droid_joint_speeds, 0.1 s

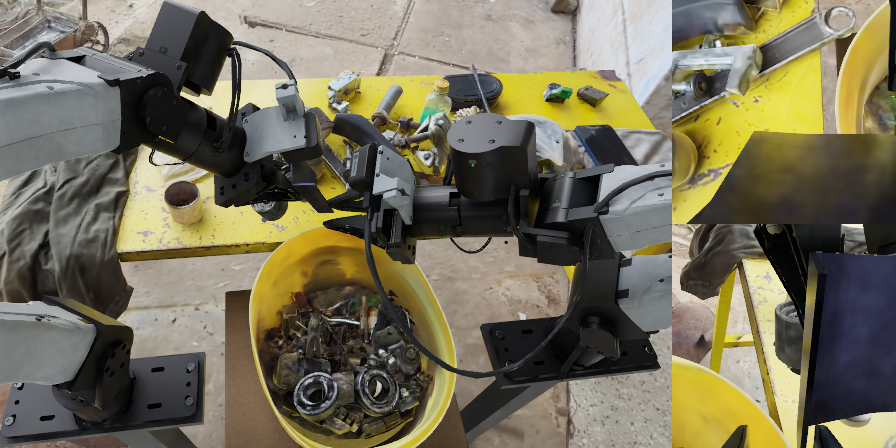R joints 58 59 15 20 -10 -21, 143 9 125, 32 86 -39, 94 -23 26, 23. L joints -31 67 41 -31 31 54, 198 60 128, 14 -68 -72, -98 0 -19, 38. Camera -174 80 567, 56 -13 -82, -13 -99 6

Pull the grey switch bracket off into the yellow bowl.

[0.01, 0.20, 0.03, 0.18, 0.00, 0.01, 0.77, 0.00, 0.00, 0.00, 0.00, 0.00, 0.00, 1.00]
